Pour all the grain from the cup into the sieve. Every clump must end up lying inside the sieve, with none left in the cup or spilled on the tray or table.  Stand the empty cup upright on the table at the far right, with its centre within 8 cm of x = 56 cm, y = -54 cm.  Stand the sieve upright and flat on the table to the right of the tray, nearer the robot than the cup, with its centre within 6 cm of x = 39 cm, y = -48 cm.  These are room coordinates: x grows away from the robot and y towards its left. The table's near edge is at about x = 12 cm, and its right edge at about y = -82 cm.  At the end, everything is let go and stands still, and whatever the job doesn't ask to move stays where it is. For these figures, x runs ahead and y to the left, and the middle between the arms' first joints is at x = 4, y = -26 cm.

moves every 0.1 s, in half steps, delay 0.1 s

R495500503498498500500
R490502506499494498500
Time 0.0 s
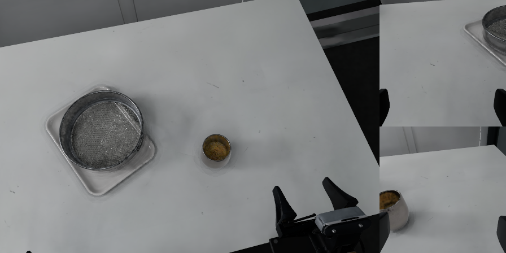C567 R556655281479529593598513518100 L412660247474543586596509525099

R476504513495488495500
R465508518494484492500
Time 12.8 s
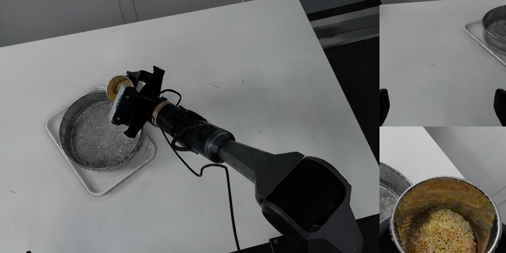C567 R461661340432538563541448575074 L412660247474543586596509525099

R440514521534472469490
R452514513534472469490
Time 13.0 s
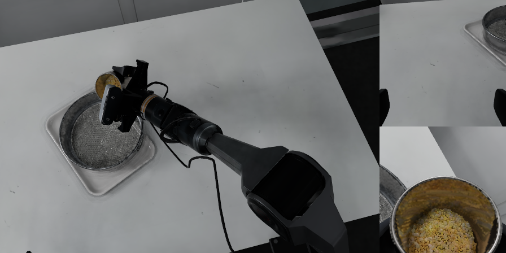C567 R455661343430537561530437572074 L412660247474543586596509525099

R468512505537472466490
R477510501541470465490
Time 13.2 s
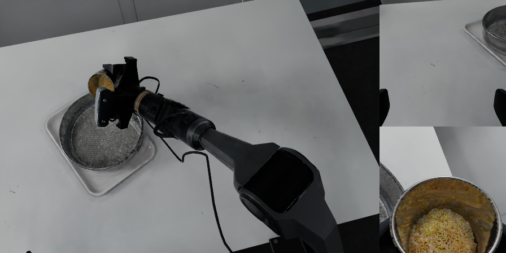C567 R451661344427536559518428567074 L412660247474543586596509525099

R486508497546470464490
R490506498548470462490
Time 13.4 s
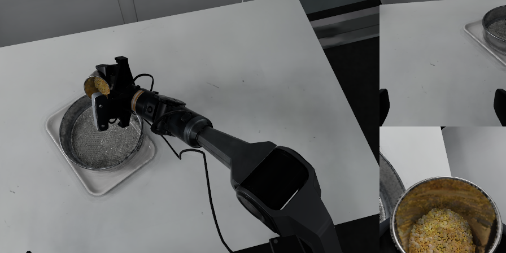C567 R449662344425536556505420559074 L412660247474543586596509525099

R492504498548470464490
R490502498547470468490
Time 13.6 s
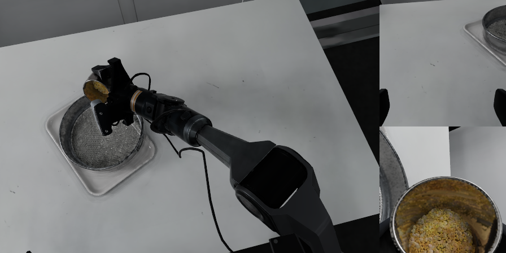C567 R449662344424537554492412548074 L412660247474543586596509525099

R489504495544472471490
R491506494541474473490
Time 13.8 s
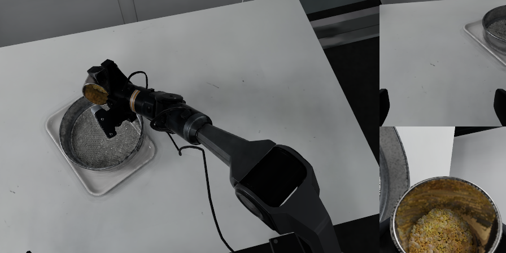C567 R448661343422536551480408535074 L412660247474543586596509525099

R491508494537478474490
R493508494535480475490
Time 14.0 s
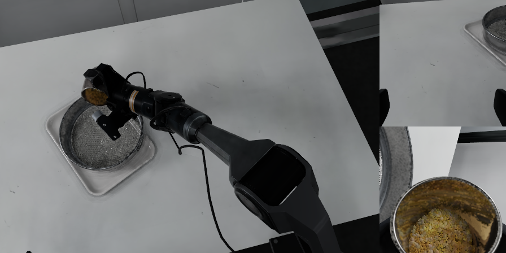C567 R447661342421536549471407522074 L412660247474543586596509525099

R493508494534480479490
R493510494533480481490
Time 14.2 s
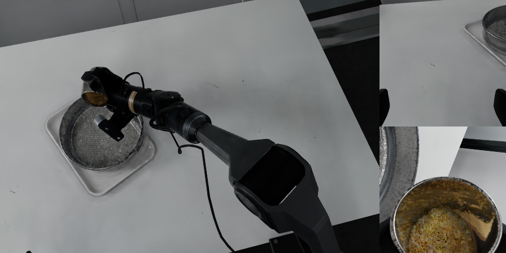C567 R446661342420537547465407512074 L412660247474543586596509525099

R494508492535482482490
R495506495535484482490
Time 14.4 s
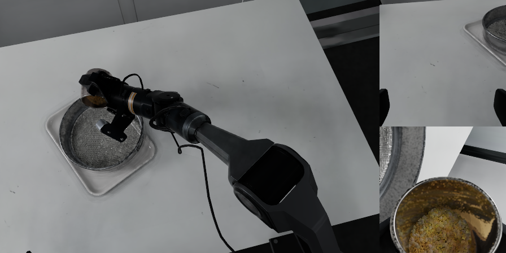C567 R445662341418536545460408501074 L412660247474543586596509525099

R497504493535484484490
R496504491532486485490
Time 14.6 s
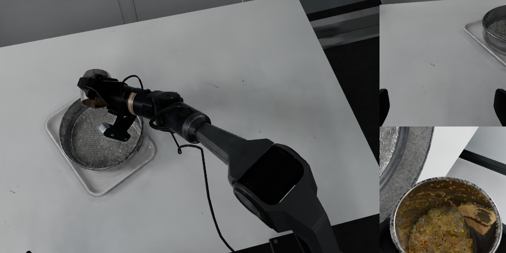C567 R445661341418535544456411488074 L412660247474543586596509525099

R497502487532486485490
R499502485533486483490
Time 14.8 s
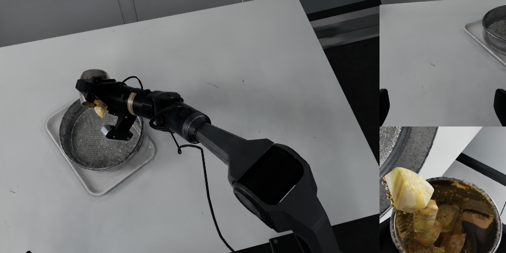C567 R444661340417534544453415477074 L412660247474543586596509525099

R498498483533486483490
R496490481532486485490
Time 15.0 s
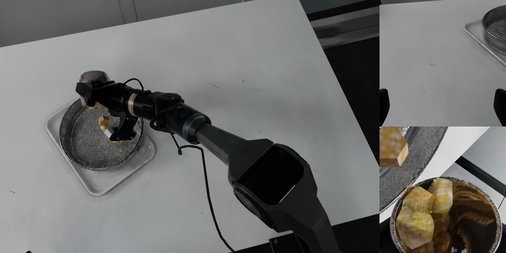C567 R445661340416534543451420467074 L412660247474543586596509525099

R496486481534484487490
R498484481534484485490
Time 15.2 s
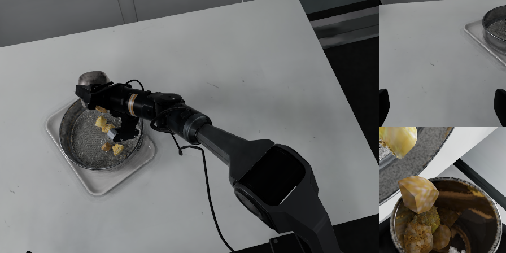C567 R444660339416533542449425457074 L412660247474543586596509525099

R499488479536484486490
R501490480539484484490
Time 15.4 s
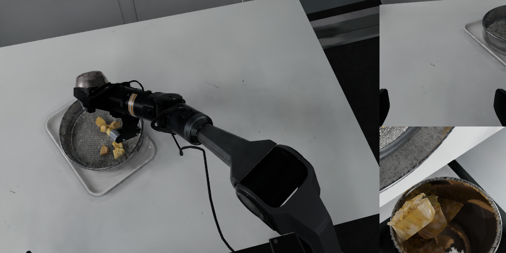C567 R444658338414531541450431448074 L412660247474543586596509525099

R501492480541484483490
R503494480541484483490
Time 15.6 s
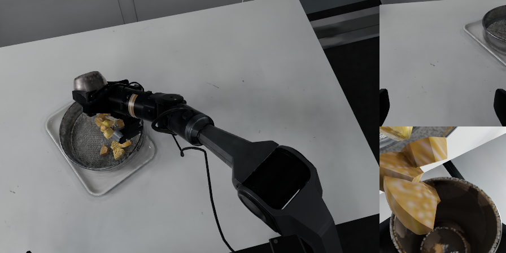C567 R444657337413530540450440437074 L412660247474543586596509525099

R502496482537486484490
R504498482532488485490
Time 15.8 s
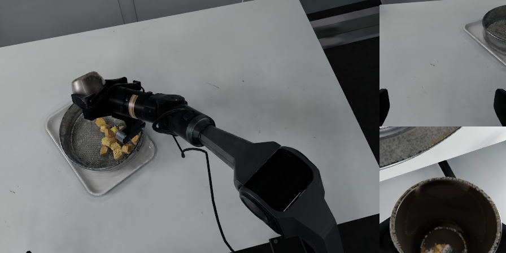C567 R444655335412529539452450428074 L412660247474543586596509525099

R503502486523492489490
R503504488516494492490
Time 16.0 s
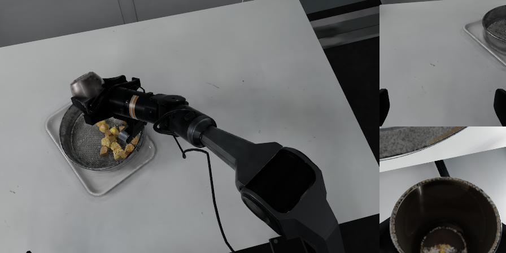C567 R444654334412528538453459422074 L412660247474543586596509525099

R502508492509498496490
R501508494
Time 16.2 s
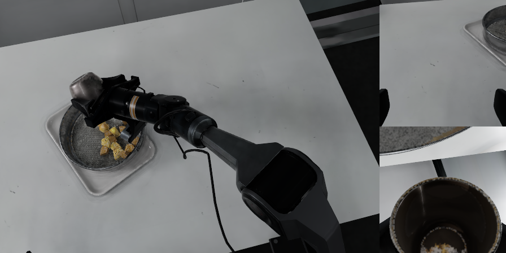C567 R444654334411528537455464419074 L412660247474543586596509525099

R503508495
R503510497
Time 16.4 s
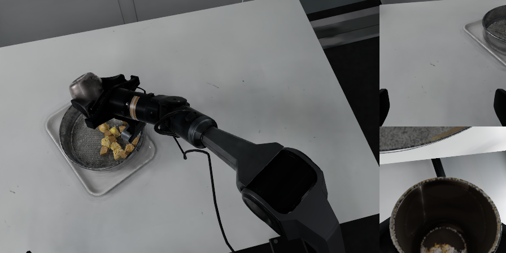C567 R444654334411527537455465418074 L412660247474543586596509525099

R503510495
R501508496
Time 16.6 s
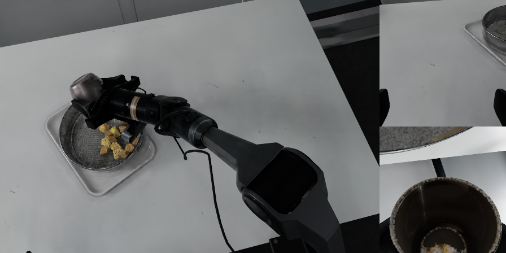C567 R444654334411527537455465418074 L412660247474543586596509525099

R500506498
hold
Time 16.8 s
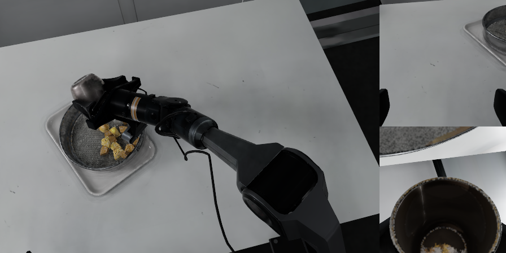C567 R444655333411528537454464418074 L412660247474543586596509525099

hold
hold
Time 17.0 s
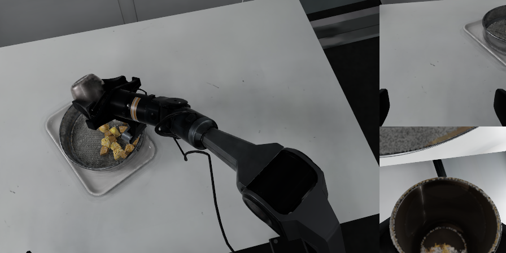C567 R444655333412528538454464419074 L412660247474543586596509525099

hold
hold
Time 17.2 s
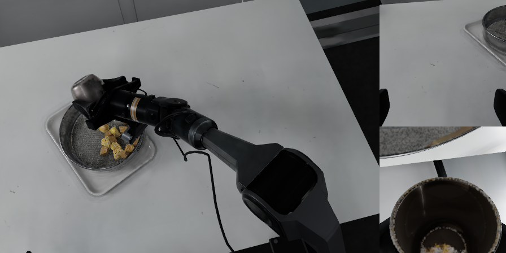C567 R444655333412528538454465419074 L412660247474543586596509525099

hold
R509498504491504502490
R517496506485508505490
R538492515466520515490
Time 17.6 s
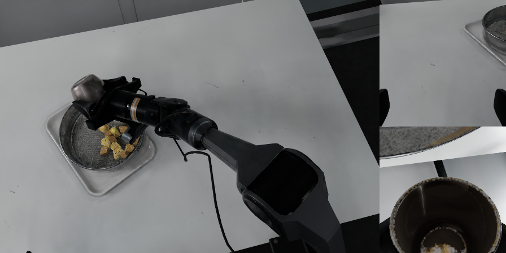C567 R445655333412528538453463420074 L412660247474543586596509525099

R560492526451530523490
R579492539437542532490
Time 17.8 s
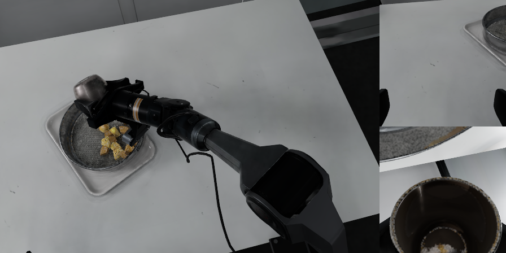C567 R447654333413529540451455425074 L412660247474543586596509525099

R590494546430548537490
R594496547428550543490
